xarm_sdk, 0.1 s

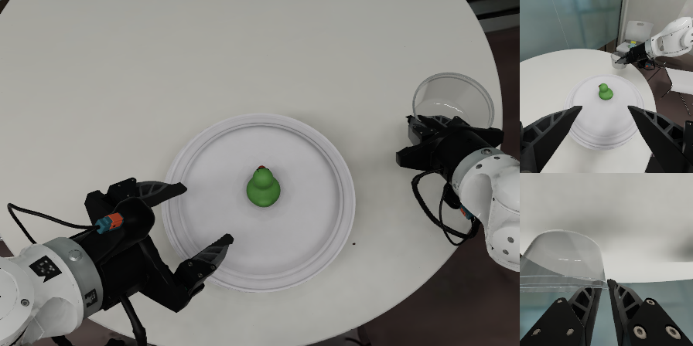R 436 -321 69, 81 -6 -58, 7 100 0, 4. L 350 29 201, 35 -71 -61, -90 -44 0, 70. Camera 168 20 750, 35 -12 -93, -31 -95 0
right.set_servo_cartesian([436.2, -320.7, 68.8, 179.6, 54.5, 175.4])
right.set_gripper_position(49)
left.set_servo_cartesian([349.7, 29.1, 200.8, 180.0, -52.5, -64.1])
left.set_gripper_position(823)

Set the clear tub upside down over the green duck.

right.set_servo_cartesian([436.3, -309.5, 103.1, 179.8, 55.0, 175.7])
right.set_gripper_position(0)
left.set_servo_cartesian([349.7, 29.2, 200.8, 179.9, -52.6, -64.1])
left.set_gripper_position(822)
